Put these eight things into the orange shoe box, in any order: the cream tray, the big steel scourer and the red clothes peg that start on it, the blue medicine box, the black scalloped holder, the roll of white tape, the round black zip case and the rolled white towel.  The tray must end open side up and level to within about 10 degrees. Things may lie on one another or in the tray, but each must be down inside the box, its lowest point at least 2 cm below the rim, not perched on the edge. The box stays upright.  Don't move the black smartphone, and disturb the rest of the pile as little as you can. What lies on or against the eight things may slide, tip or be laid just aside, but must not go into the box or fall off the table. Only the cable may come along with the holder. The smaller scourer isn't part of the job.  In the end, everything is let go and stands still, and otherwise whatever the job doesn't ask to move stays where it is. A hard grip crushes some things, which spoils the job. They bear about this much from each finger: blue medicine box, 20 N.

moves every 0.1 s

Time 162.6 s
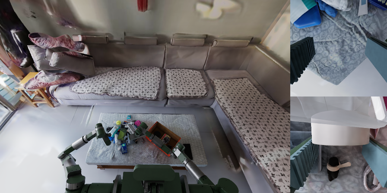C547 R484810395490596527593500536057e564753336 L421781372503600503559501419068e357745329

R502498495500500500490
R504496490
R504491487
R504488486e503509494
R503484487e500507494
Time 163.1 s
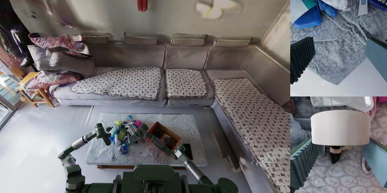C547 R486806389490596527593500536057e566755335 L421781372503600503559501419068e357745329

R502482488
R500476491
R499471493
R499474496
R498478497
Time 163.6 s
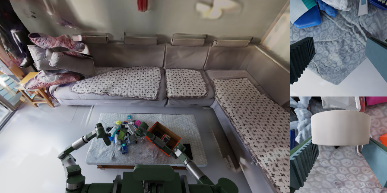C547 R486793385490596527593499535057e565753336 L421781372503600503559501419068e357745329

R499489499
R500497500e497502496
Re498504496
hold
hold
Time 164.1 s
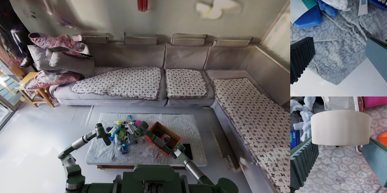C547 R486791385490596527594500535057e564753336 L421781372503600503559501419068e357745329

hold
R508491499499504500490
R517481498498508501490
R529475497496514501490
R540474496494520501490
R548485494493523501490
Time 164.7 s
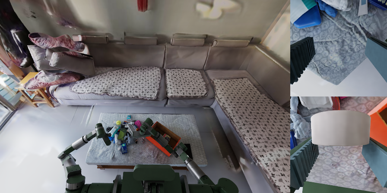C547 R500780382494597522599503511057e568753338 L421781372503600503559501419068e357745329

R553496494492525501490
R554498494492526501490
R554499494492526501490
R553500493492525501490
R553500493493525501490
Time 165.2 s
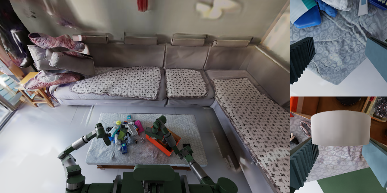C547 R528779379500600508592503462057e580760337 L421781372503600503559501419068e357745329

R551502493493526501490
R548505494492526501490
R534522497495515500490
R520538500498506500490
R509545498
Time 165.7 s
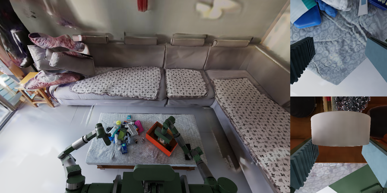C547 R546790376500600500576500436057e600764337 L421781372503600503559501419068e357745329

R503546499e518515486
R501537499e516509491
R501528499
R501521500
R501517499
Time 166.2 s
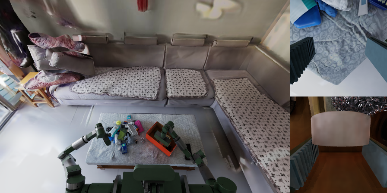C547 R546806376500600500576500435057e606769331 L421781372503600503559501419068e357745329

R500509500500500500514
R500502500500500500513
R500500500500500500505
hold
hold
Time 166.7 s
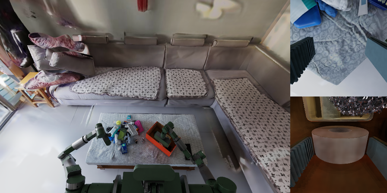C547 R546808376500600499576500435070e606770331 L421781372503600503559501419068e357745329

hold
hold
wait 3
R501487499 L510502495502492499500
R501475498501500499500 L521504490504483498500
R500463500 L527506487506479497500
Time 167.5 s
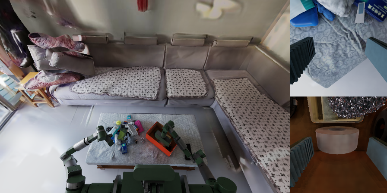C547 R547801376501600500576499435070e606767333 L427782370504600509573503432068e360749328

R499454500 L530506486507476497500e518519500
R510451492 L532506485506476497500e523519503
R521452484502500499500e522475522 L532506485506476498500
R535469474504500497500e552472521 L532506485507476498500
R546484466506499495500 L533506484507476497500
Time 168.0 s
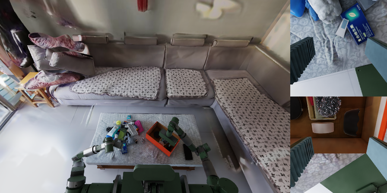C547 R557779366503600504576500435070e617756342 L443785362501597523596505474068e377762328

R550491463505500495500 L533505484507476497500
R551493463505500496500 L533505485507476497500
R544493467504499497500 L528512490507477497500
R540494472504500496500e541480497 L523518493506478497500
R528495478503500497500e530483498 L511521499504484498500
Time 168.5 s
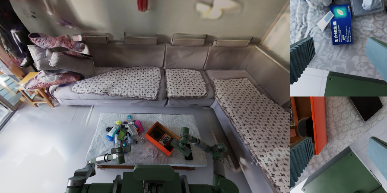C547 R580775348511599512576500435070e641748341 L457792356494594534598500517068e397775323

R521496485 L502523504503490499500e509520471
R511498493 L499513503501495500500e508515478
R503499499 L500505498
hold
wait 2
L500510504
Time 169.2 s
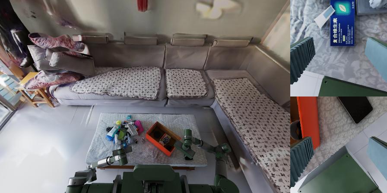C547 R584774346512598513576500435070e646746340 L457797357492593535597499524068e399780315

L501520508
L501525510e501512476
L500527511e506516470
L500523507
L500517504
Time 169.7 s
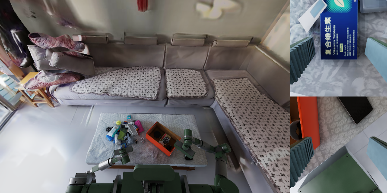C547 R584774346512598513576500435070e646746340 L457809362492593535597500524068e399784307

L499514505e507509480
L499513505e511511476
L500508501501499499495
L500502500501500500495
L500501500500500500491
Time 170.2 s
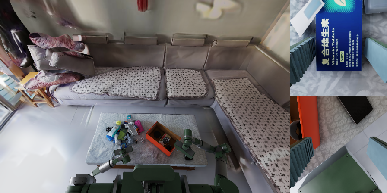C547 R584774346512598513576500435070e646746340 L457814364492593536597499524062e401787301

L500500500500500500491
L500500500500500500491
L500500500500500500491
L500500500500500500491
L500500500500500500491
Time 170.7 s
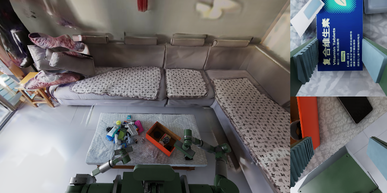C547 R584774346512598513576500435070e646746340 L457814364492593536597499524050e401787301

L500500500500500500491
L500500500500500500495
L500500500500500500495
L502499492500500500495
L504498483500500500505
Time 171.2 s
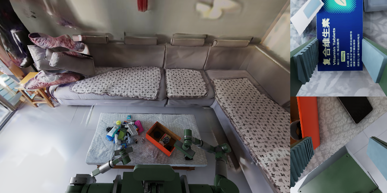C547 R584774346512598513576500435070e646746340 L457813362492593536597499524050e402787300

L507490484e521509483
L508483488e531509485
L512475492
L511468497
L509472499e534500505
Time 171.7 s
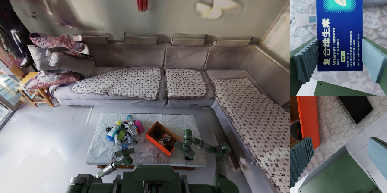C547 R584774346512598513576500435070e646746340 L462802357492593536597500524050e414789298

L508479500e534501497
L506489499
L501497500
hold
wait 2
L510494505499503500500
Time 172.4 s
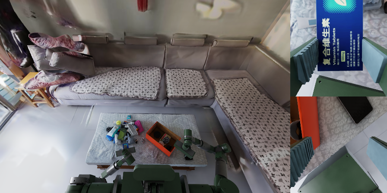C547 R584774346512598513576500435070e646746340 L464797357492593535597499523050e424789299

L519487511498507500500
L531478518498511501500
L540471523497513501500e547481529
L546471527497514500500e550476529
L551473528497515500500
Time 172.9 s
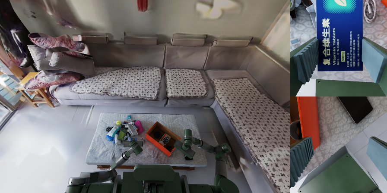C547 R584774346512598513576500435070e646746340 L483785367498595531600502501050e442779313

L553479529496517501500
L554483531496519501500
L555489531496519501500
L555493531496518501500e513460540
L555495531495518501500e510455542
